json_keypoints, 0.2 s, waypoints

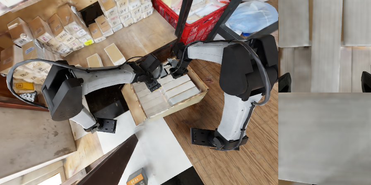R 365 -142 -46, -12 13 -98, 47 -87 -17, 0. L 297 -7 24, 21 -35 -91, -87 -50 -1, 84. Camera 54 -10 567, 29 17 -94, 10 -98 -15
{"right": {"points": [379.0, -157.4, 72.5, 360.3, -133.4, -44.0, 369.8, -150.7, -47.3]}, "left": {"points": [271.4, 35.2, 133.3, 251.4, -33.2, 23.5, 342.0, 18.7, 24.3]}}

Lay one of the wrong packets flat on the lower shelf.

{"right": {"points": [376.7, -154.2, 85.3, 361.3, -127.7, -31.1, 370.9, -144.9, -34.6]}, "left": {"points": [272.2, 35.0, 134.2, 252.1, -32.7, 24.2, 342.3, 18.9, 25.0]}}
